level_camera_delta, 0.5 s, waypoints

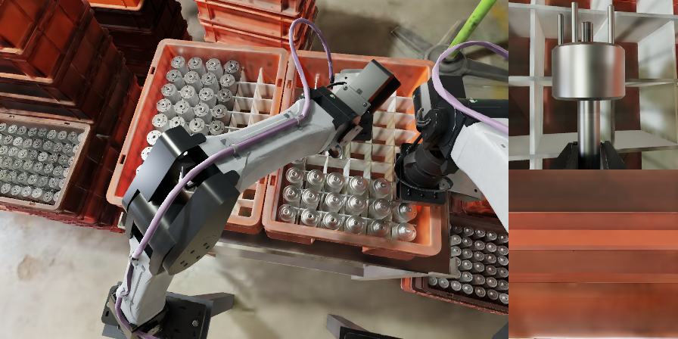R 232 581 170, 6 100 -3, -17 -2 -99, 34. L 137 591 325, 25 84 48, 97 -18 -18, 10. Camera 666, -9 93 35, 100 10 0

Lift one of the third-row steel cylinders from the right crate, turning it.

R499488508508500501484 L496504499499499501520
